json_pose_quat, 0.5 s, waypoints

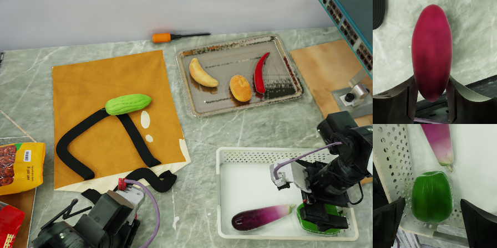R 167 -256 75, -17 32 -93, 96 -14 -23, 86. L 125 196 34, 27 -14 -95, -45 -89 1, 37. Camera 21 38 804, 46 -3 -89, -8 -100 -1
{"right": {"position": [0.167, -0.256, 0.075], "rotation": [0.183, -0.754, -0.630, -0.038], "gripper": 0.086}, "left": {"position": [0.125, 0.196, 0.034], "rotation": [0.039, 0.961, -0.230, 0.150], "gripper": 0.037}}

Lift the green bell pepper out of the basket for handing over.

{"right": {"position": [0.168, -0.254, 0.050], "rotation": [0.179, -0.761, -0.622, -0.047], "gripper": 0.087}, "left": {"position": [0.128, 0.198, 0.024], "rotation": [0.032, 0.960, -0.232, 0.156], "gripper": 0.000}}
